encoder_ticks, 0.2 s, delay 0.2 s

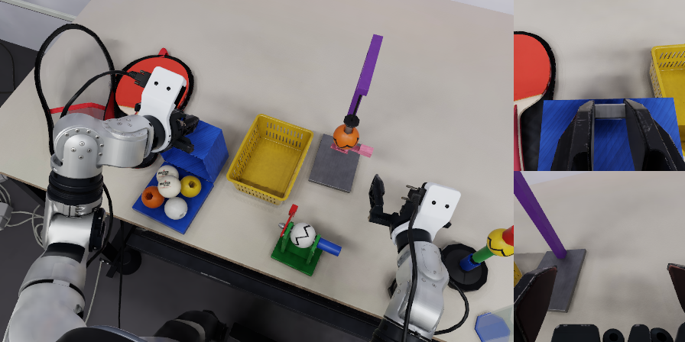R joints -35 -20 -10 21 19 38 19, 449 -144 82, 90 33 -28, 27 -93 -23, 85. L joints -47 40 13 2 -75 91 43, 381 215 141, 78 -1 -63, -2 -100 -1, 22. Camera 74 -59 687, 43 21 -88, 44 -90 0
1654,1823,1938,2284,2261,2476,2259,85,1514,2507,2194,2075,1190,3088,2542,22

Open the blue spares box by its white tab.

1654,1823,1938,2284,2261,2476,2259,85,1462,2548,2107,2176,1151,3056,2530,42
